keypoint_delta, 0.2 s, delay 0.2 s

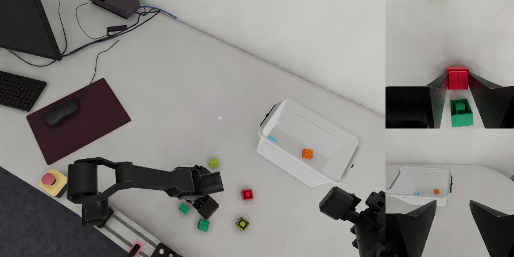R 389 606 107, 43 63 65, 84 0 -55, 53. L 8 916 196, 14 98 12, 71 -2 -70, 27. Camera 935, 0 90 44, 100 0 0

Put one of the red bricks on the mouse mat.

R500500500496500502504501497 L500483499490500510509499491
